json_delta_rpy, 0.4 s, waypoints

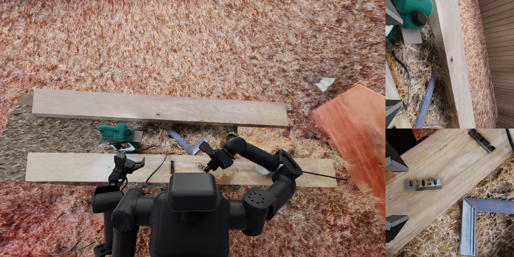R 228 -102 124, -4 23 -97, 77 -61 -18, 70. L 266 318 203, 80 -24 -55, -29 -96 -2, 107. Camera 64 -3 1202, 34 1 -94, 4 -100 0

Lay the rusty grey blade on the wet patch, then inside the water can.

{"right": {"position": {"x": -22.3, "y": 28.2, "z": -27.9}, "rotation": {"roll": -13.2, "pitch": -2.4, "yaw": 6.1}, "grip": 0.57}}
